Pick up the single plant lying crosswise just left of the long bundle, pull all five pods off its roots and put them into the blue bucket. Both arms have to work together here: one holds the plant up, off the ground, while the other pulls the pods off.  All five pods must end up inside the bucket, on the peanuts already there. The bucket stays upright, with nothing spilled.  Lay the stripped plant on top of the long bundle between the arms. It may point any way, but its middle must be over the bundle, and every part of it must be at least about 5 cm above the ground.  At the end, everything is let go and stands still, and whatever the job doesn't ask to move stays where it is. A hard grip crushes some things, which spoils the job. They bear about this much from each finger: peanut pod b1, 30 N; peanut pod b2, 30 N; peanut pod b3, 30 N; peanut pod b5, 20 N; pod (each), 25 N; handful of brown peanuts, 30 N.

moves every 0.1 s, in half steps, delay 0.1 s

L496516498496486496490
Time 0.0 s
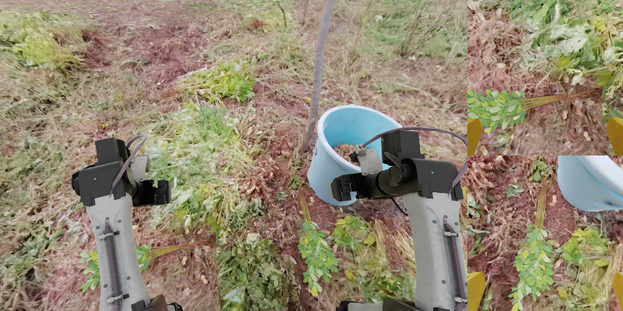C546 R581636347494586551599500512094 L438639346498588547600498509094

L492530495493470489490
L489540493491458487495
L485536493493450485500
L483534491495446486500
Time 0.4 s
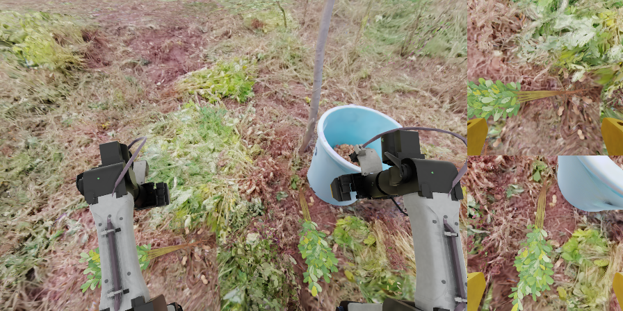C546 R581636347494586551599500512094 L437646345497592540597493524085

L485532493495446486500
L485532491495446486500
L485532491495444488500
L485534493495444488500
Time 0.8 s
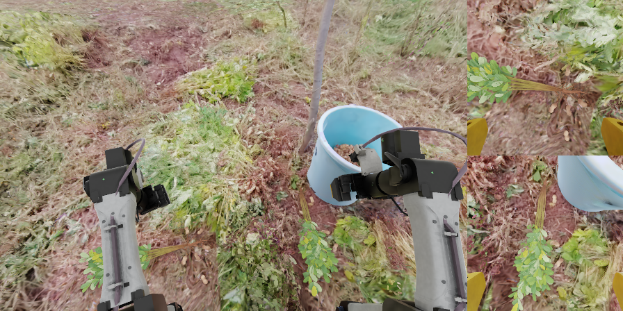C546 R581636347494586551599500512094 L436654344496594533587488547085

L483534493495444488500
L483536493495444488500
L481538492493444487500
L478540494493442485500
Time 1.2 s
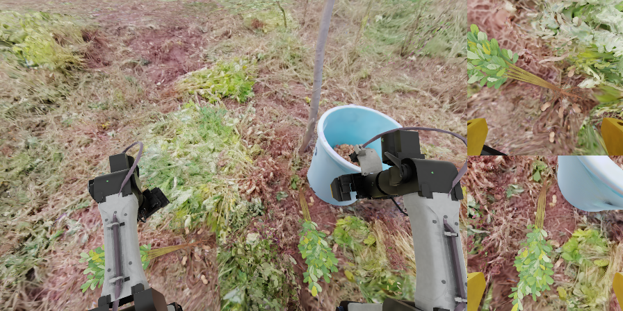C546 R581636347494586551599500512094 L435660342495596527572485568085

L478542496491442485500
L480546494491444485500
L482546495491444485500
L482544495491444485500
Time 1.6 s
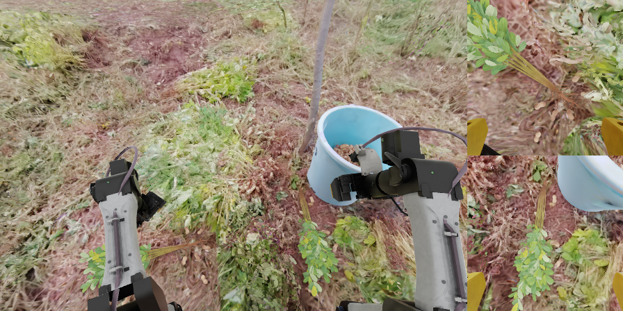C546 R581636347494586551599500512094 L432667341496598519550485585085

L482544497491444485500
L484544497491444485500
L486544495491444485500
L486544495491444483500
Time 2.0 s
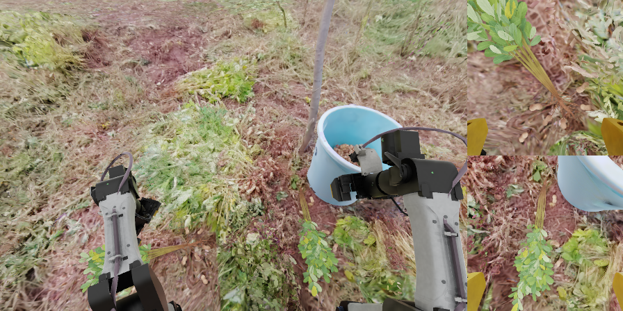C546 R581636347494586551599500512094 L430675339499599512526489596085

L486544497491444483500
L492530499495460488500
L494528500497464488500
L494526502497466490500
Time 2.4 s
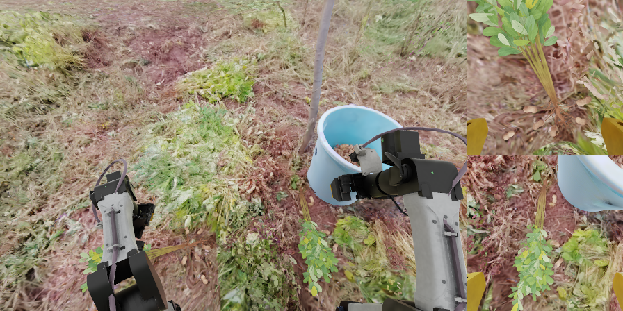C546 R581636347494586551599500512094 L428680338503600508504492600085

L494528500495464490500
L496522502497474492500
L496518502499476492500
L496516502499478492500
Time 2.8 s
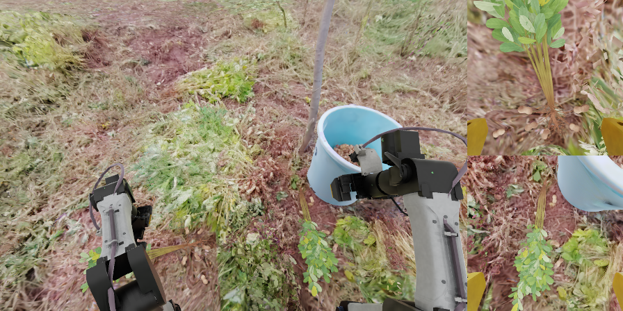C546 R581636347494586551599500512094 L427684338506600505491495599085

L496520500497476492500
L494522500497476492500
L494522500497476492500
L496516502498480494500
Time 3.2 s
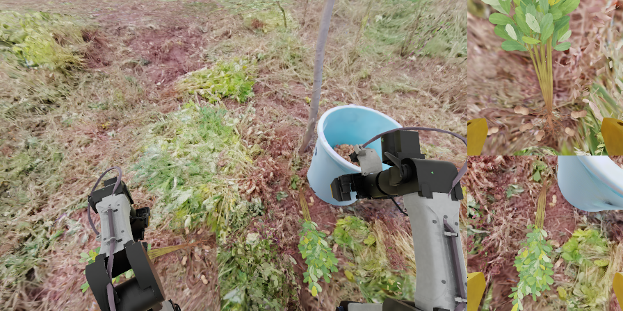C546 R581636347494586551599500512094 L427687337508600504481498598085

L498510502500486496500
L498504504500490496500
L498504504500494498500
L498502504
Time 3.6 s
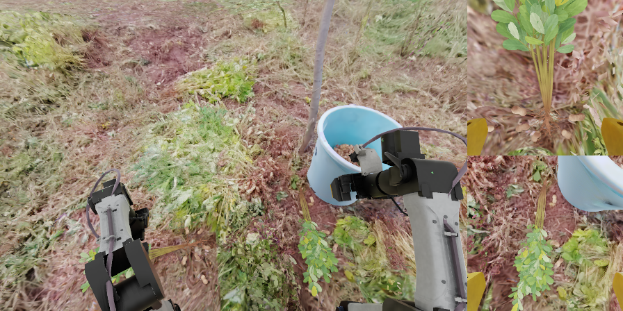C546 R581636347494586551599500512094 L426688337509599503478499597085

L498502504
L498502504
hold
hold
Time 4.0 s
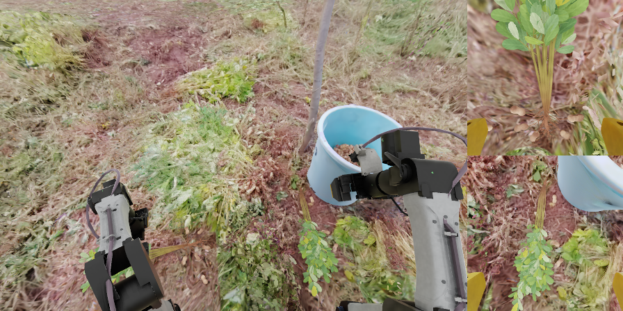C546 R581636347494586551599500512094 L426688337510599503476499597085

hold
hold
L484524495500500504500
L471550490499500508500
L464572479495500510500
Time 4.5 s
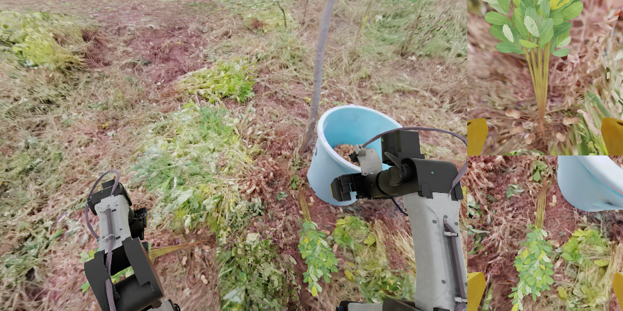C546 R581636347494586551599500512094 L424691338508599507474496596085

L476552478491504507500
L476554476489506509500
L471562482493506513500
L470572475491504513500
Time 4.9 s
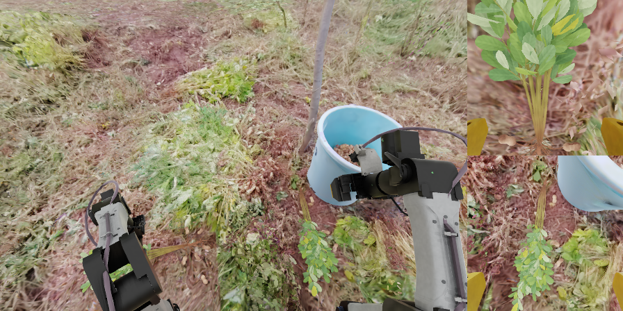C546 R581636347494586551599500512094 L419701338504600507473495596085

L480554474489504509500
L488544479491506507500
L491542487494506505500
L495544486492506503500
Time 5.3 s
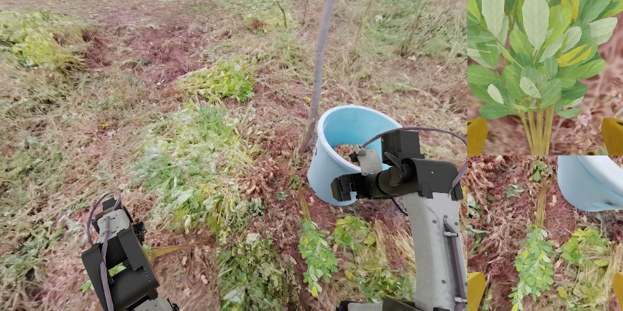C546 R581636347494586551599500512094 L417710336501600505473495596085

L497538486492506503500
L497530486494506504500
L495524488496504504500
L497522488496504504500
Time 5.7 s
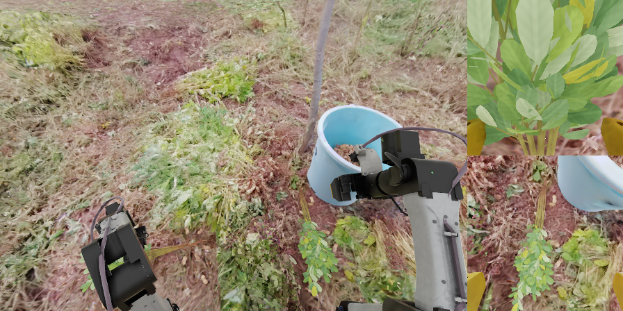C546 R581636347494586551599500512094 L417715335502600504473496596085

L497520488494504504500
L497520488494504504500
L497520490494506504500
L497514490496506504500
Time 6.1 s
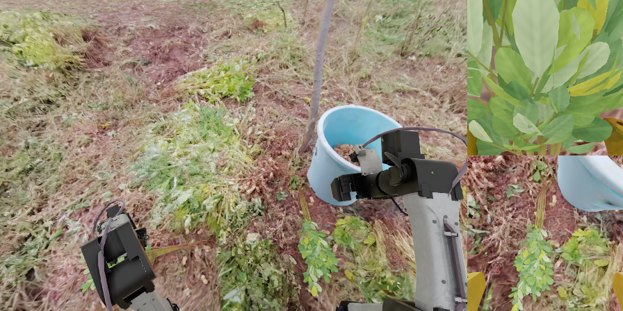C546 R581636347494586551599500512094 L417718335502600504473496596085

L497510490496504504500
L497510488496504504500
L499510488494506504500
L497510488494506504500
L497510488496504504500
L497510490496504504500
L499510488496506502500
L499510488494506504500
L497510488496504504500
L497510488496504504500
L499510488496506504500
L499510488494506502500
R500500500500500500460 L497508488494504502460
R500500500500500500460 L497508490496504504460
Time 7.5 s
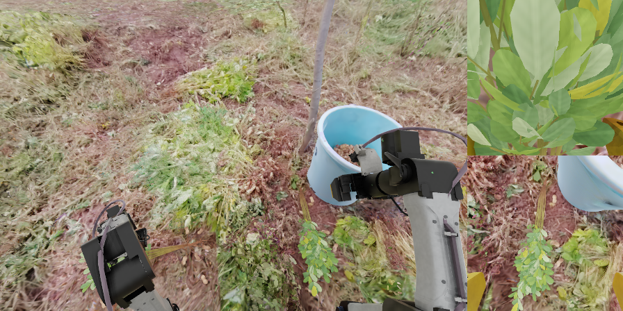C546 R581636347494586551599500512074 L417718335502600504473497596066

R500500500500500500467 L499508492496506504460
R500500500500500500485 L500506494496506502460
R500500500500500500493 L500506494498506502460
L500506494498506502460
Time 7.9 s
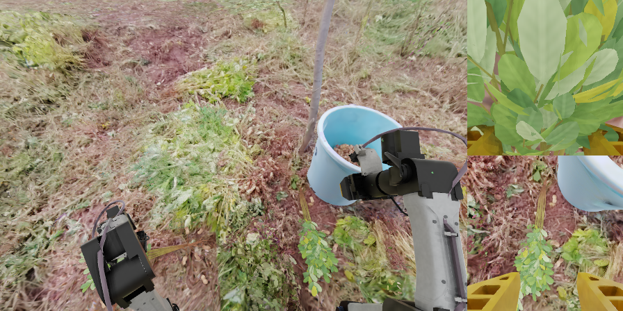C546 R581636347494586551599500512041 L417718335501600503473497596052

L500506494496506502490
L500506494496506502490
L500506494498506502490
L498506494498504502490
L498504494493504517490
L496502494489504533490
L493502491484502547490
L491500489482500553490
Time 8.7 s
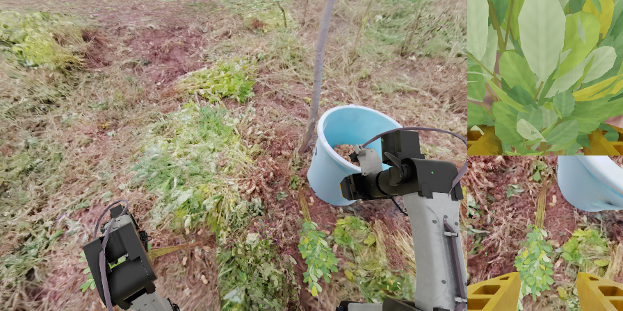C546 R581636347494586551599500512041 L417718335491600501474497597052

L489498489482498555490
L489496489483496557490
L487494489488496543490
L487492489492496527490
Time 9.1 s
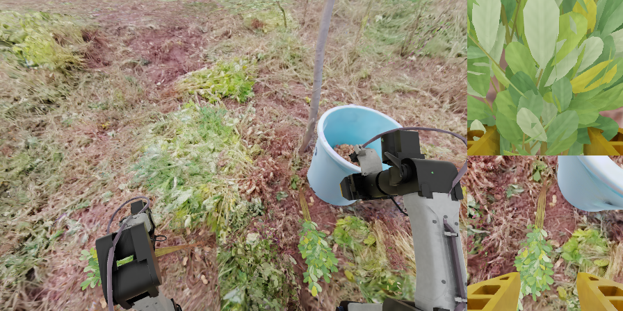C546 R581636347494586551599500512041 L417718335468594494477498597052

L487462491503496518490
L487434491511496517490
L486406495518496520490
L486388503524498520490
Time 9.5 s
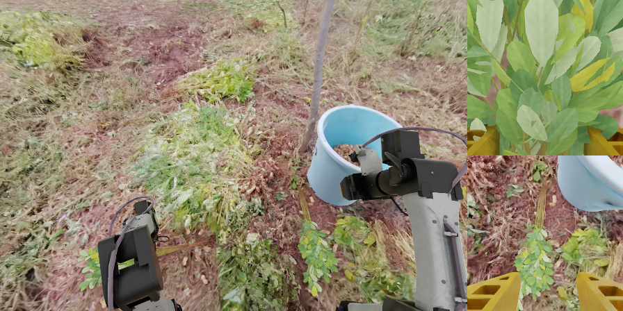C546 R581636347494586551599500512041 L417712334464593497475494597052

L488394505525498518490
R496498506506496496500 L491392513527500516490
R493496511512492495500 L492384521531500517490
R493494513517490491500 L494378528535502517490
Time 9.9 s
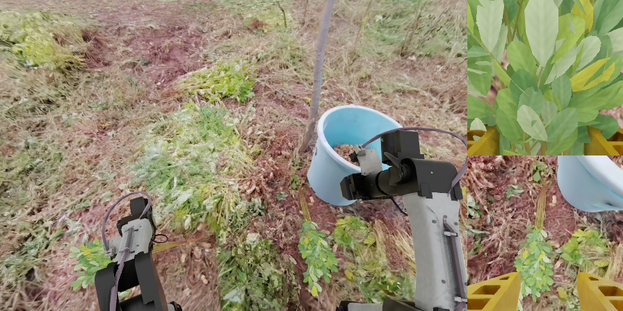C546 R581636349495585553599499512041 L417700332461592506476484596052

R487490511519486489500 L499376532539504515490
R487488511519484487500 L505378535539506513490
R489490511519484487500 L513384535537508511490
R489492511517486485500 L515384535539510509490
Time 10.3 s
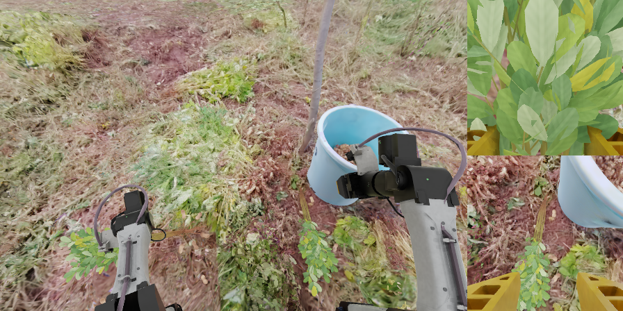C546 R579635352494579561598494517041 L418685336456587522479466592052

R489492511517484485500 L519382534539510509490
R489490511519486486500 L520382532539510509490
R489490511519484486500 L523380532541512509490
R487490511519484486500 L526380530541512509490
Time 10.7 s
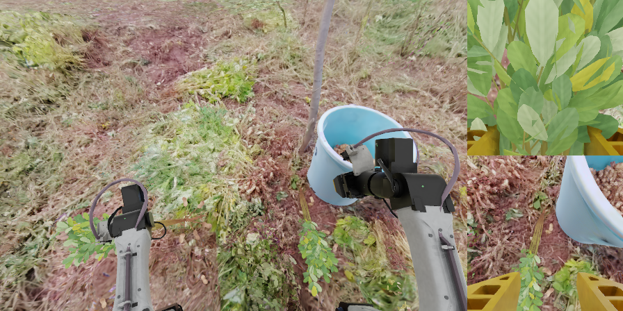C546 R578635354494573568597487523041 L420672341456581538484451586052

R489490509517486487500 L524390528539510509490
R489490511519486486500 L529390532541510509490
R489490513521484486500 L535388535545510510490
R489492509517486485500 L534396529542508507490
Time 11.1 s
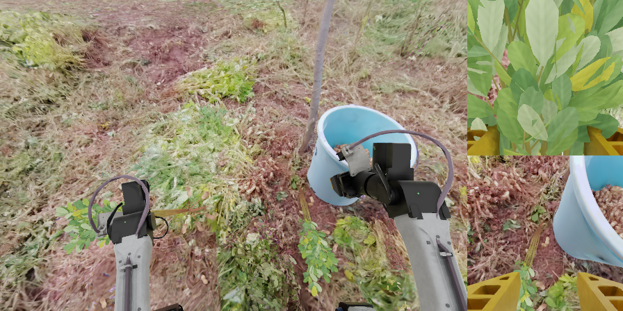C546 R576634357493566575594479527041 L425661346457572554491437577051

R487492509517486485500 L538396527542506507490
R485490513519484486500 L544396530542504507490
R489490511517486485500 L542398529539502509490
R489492509517486487500 L544400528536498507490
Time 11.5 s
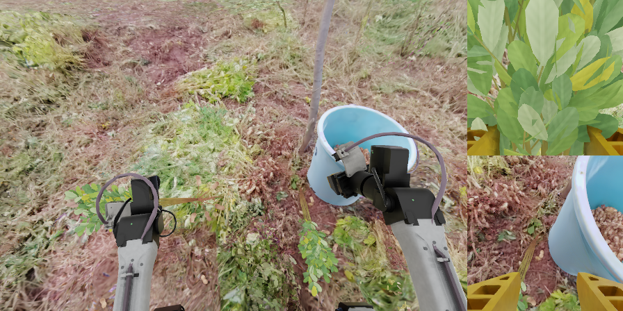C546 R575633360492559580591472530041 L433652352460562567496426567051

R487492509517484487500 L546402528536496507490
R485492509519484487500 L551402534536494505490
R483490511519484487500 L553416536532492503490
R479490510519482487500 L555422535530492502490
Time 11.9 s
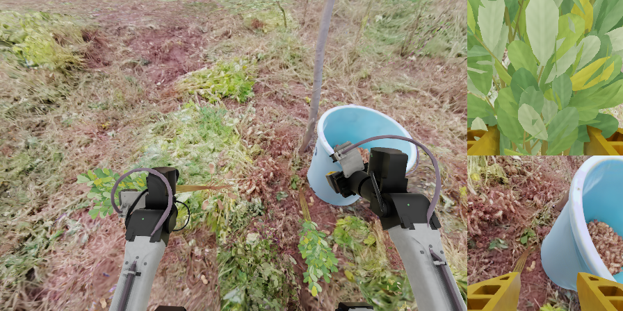C546 R574632363491552585588464531041 L444644359462553576499418557051

R479490510517482487500 L555424535532490503490
R482492503513484491500 L531434519526490502490
R482492505513484491500 L531436519526490502490
R481490507517484489500 L542436523528490502490
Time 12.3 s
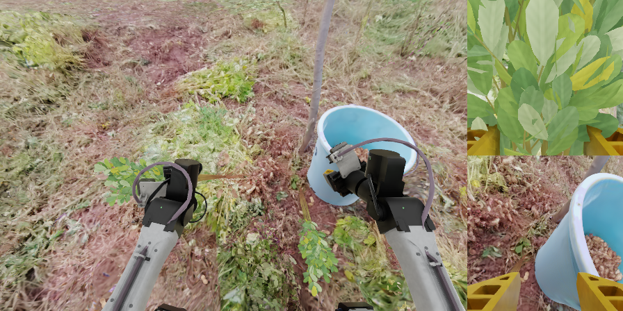C546 R573632365488546588584457533041 L452640365461546580499413550051

R479488508519482487500 L562432533530494500490
R482494503513486491500 L537444517522492500490
R482492503513486491500 L535442517524492500490
R481490507517484491500 L544434522528492500490
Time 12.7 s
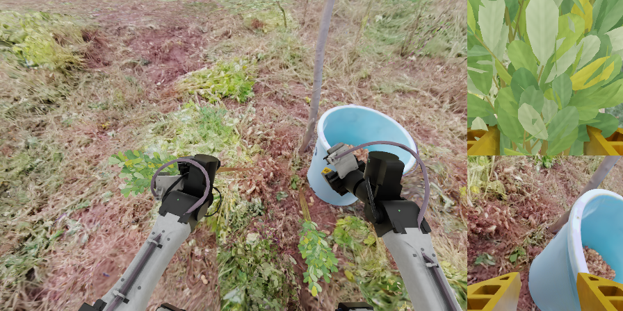C546 R571631367486540591581452534041 L462638371461540583500410543051

R479488508519482489500 L564432531530496500490
R482492503513486491500 L539446517522494502490
R484492503513486491500 L537446517520494502490
R483488507517486489500 L544438522524492500490
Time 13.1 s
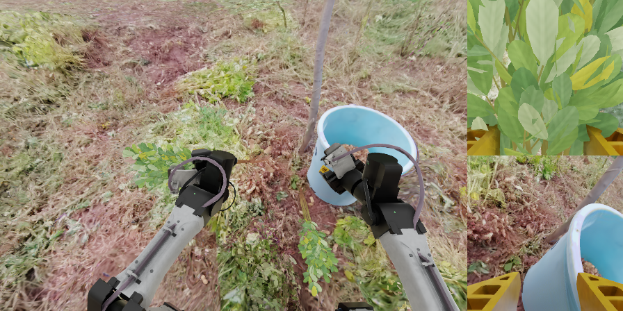C546 R570631369483534592577446534041 L471636376462532587501406535051

R481488509519484489500 L564434531528496498490
R484494503513486491500 L543448516520496500490
R484494503513486491500 L541448515520494502490
R483492507515486489500 L549438520524494500490
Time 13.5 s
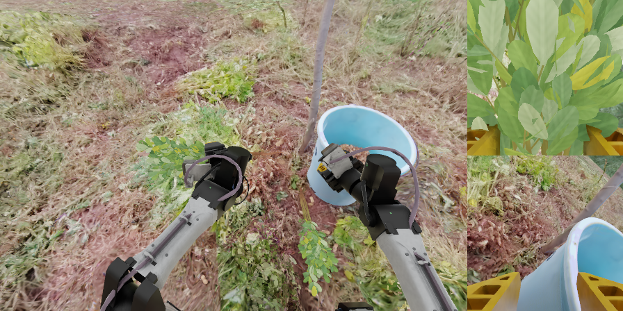C546 R568630371479527594573441534041 L481633382463525589500404527051

R483492509517486489500 L560436525524496500490
R488496505513488491500 L543450516516498503490
R488500505509488491500 L533452511514496505490
R488498505509488493500 L529446508516496503490
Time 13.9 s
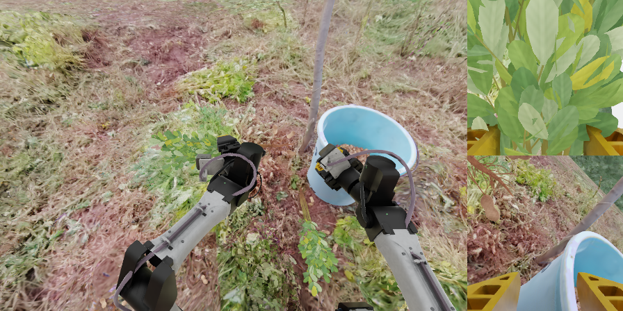C546 R566628372475521594569436533041 L490630388463517591499402519051

R489498507509490493500 L534446507516498503490
R491504507507492493500 L528454504512498503490
R493506507504494494500 L524456502510498503490
R494504505504494494500 L520454500510498501490
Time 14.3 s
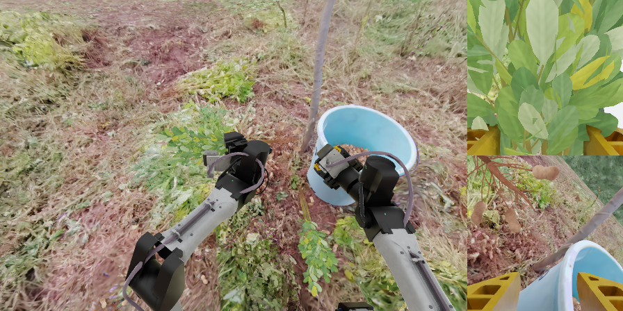C546 R565628373472518594566432532041 L494629391463513592500401514051

R494502505504494496500 L518454499510498501490
R496504506504494496500 L518454497510498501490
R496504506504494496500 L518456497510498501490
R496504506504494494500 L520458498510500501490
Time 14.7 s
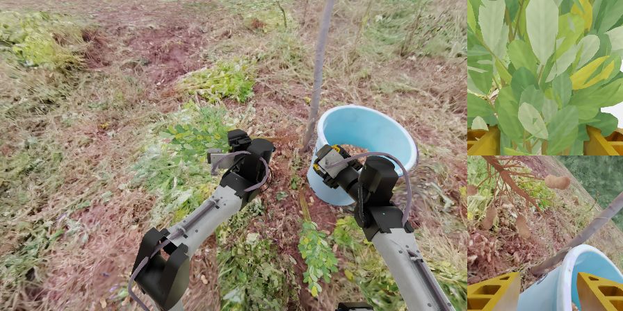C546 R564627373470516594565431532041 L497628392463511592500401512051

R498504504502496496500 L514458495508500501490
R500504504 L509460493508498501490
R502504504 L505458490508498501490
R502504504 L505460490506498500490
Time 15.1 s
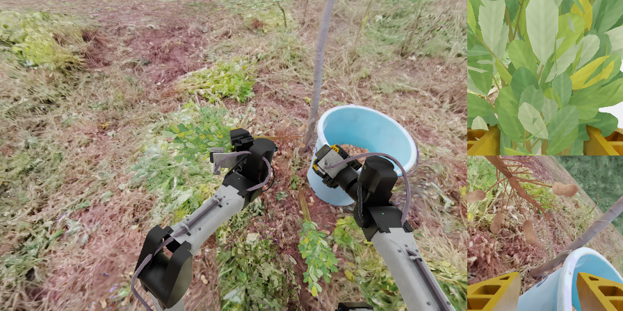C546 R564627373469516594564431532041 L498627393463509592500400510051

R502504502 L505464490
L507464491
L505470490
L500482494
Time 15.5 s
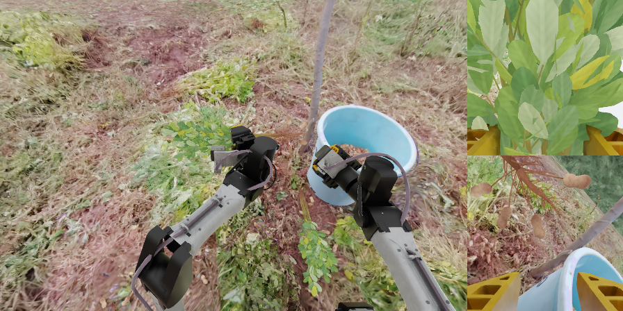C546 R564628374469516594563430533041 L499623392462507592500400508051

L498492496
L498494498
L498496498
L500496498
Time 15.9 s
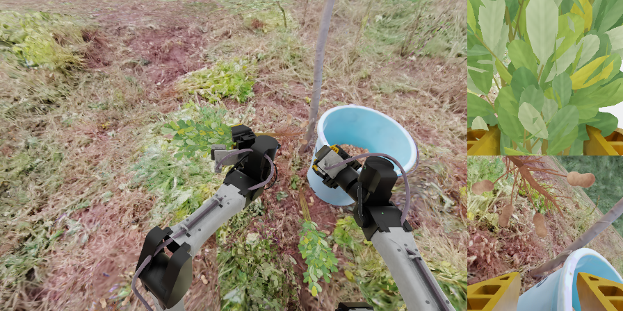C546 R564628374469516594563430533041 L499623392462507592501400508051

L500496498
L498496498
L500496498
L498496498
L498496498
L498496498
L498496498
R488508527500498502500 L500496498
R476516552500494502500
R469524566496492504500 L498496498
R472510546498492504500 L498496500
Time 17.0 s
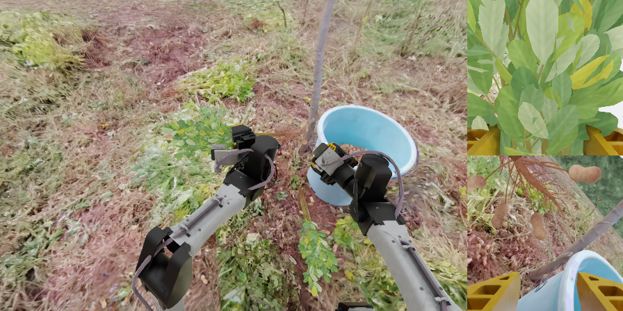C546 R563633381468518593563431535041 L499623392462507592501400508051

R473484536504494502500
R471462532510496503500
R471460534510496503500
R477464532508498503500
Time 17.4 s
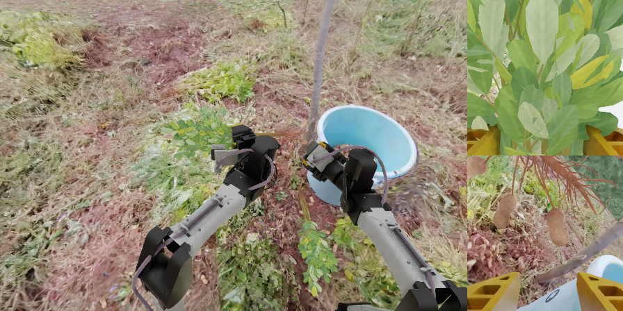C546 R560636387465519592562431538041 L499623392462507592501400508051

R482464527508500505500
R482460523508500505500
R484462519508500503500
R484462521508502503500
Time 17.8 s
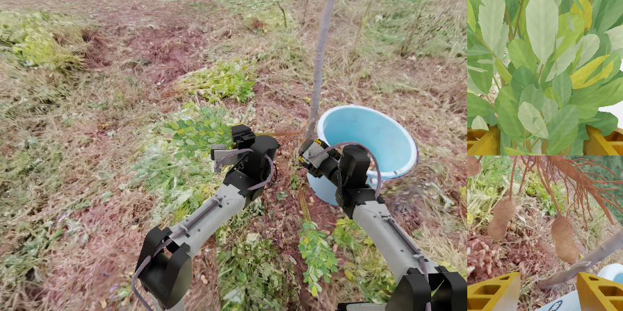C546 R558637390464519591562432539041 L499623392462507592501400508051

R484462521508502503500
R484462519508502503500
R489460513508502503500
R491460509510500503500
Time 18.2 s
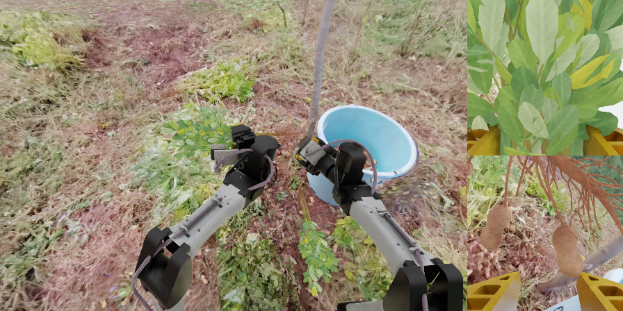C546 R557638393465520591562432539041 L499623392462507592501400508051

R491460507510500503500
R492462505508500503500
R492464503506500502500
R492464503506500502500
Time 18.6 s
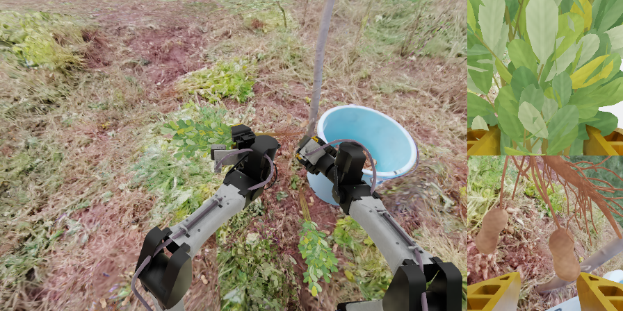C546 R557636393465518592562431537041 L499623392462507592501400508051

R492472501
R496486502
R498496500
hold
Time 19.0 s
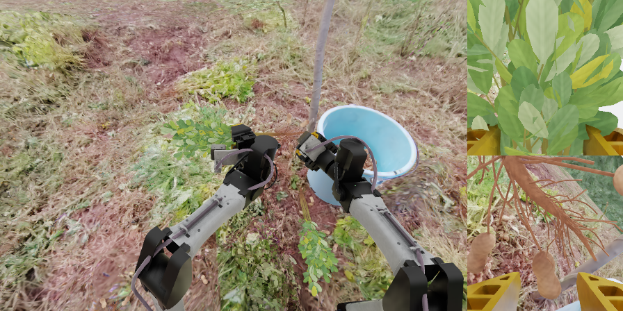C546 R556632393464515592563431536041 L499622392462507592501400508051

hold
hold
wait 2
R500500500502500500495
R500500500502500500495
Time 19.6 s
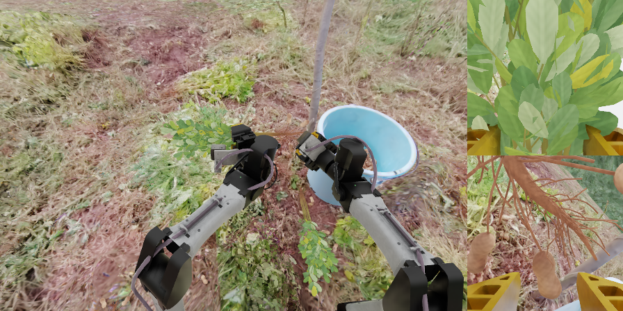C546 R556632393465516592563431536039 L499622392462507592501400508051

R500500500500500500494
R500500500500500500494
R500500500500500500494
R500500500500500500494
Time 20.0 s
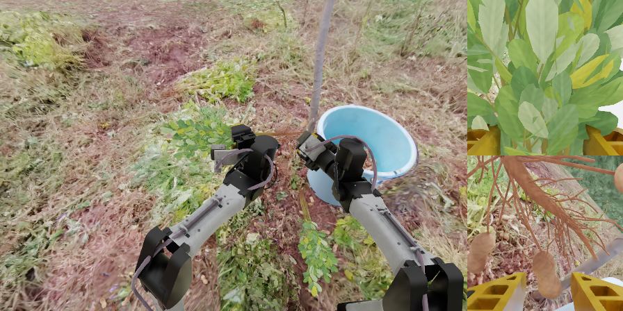C546 R556632393465516592563431536030 L499622392462507592501400508051

R500500500500500500494
R500500500500500500494
R500500500500500500494
R500500500500500500494
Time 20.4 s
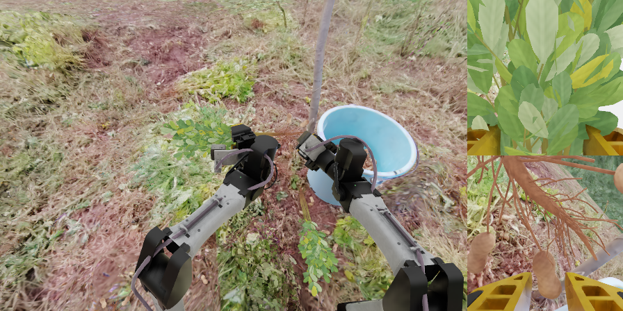C546 R556632393465516592563431536021 L499622392462507592501400508051

R500500500500500500494
R500500500500500500494
R500500500500500500494
R500500500500500500495
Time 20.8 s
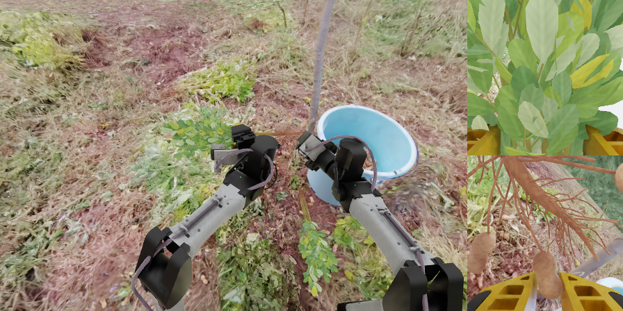C546 R556632393465516592563431536014 L499622392462507592501400508051

R500500500500500500495
hold
R506502500500500500507
R512506501
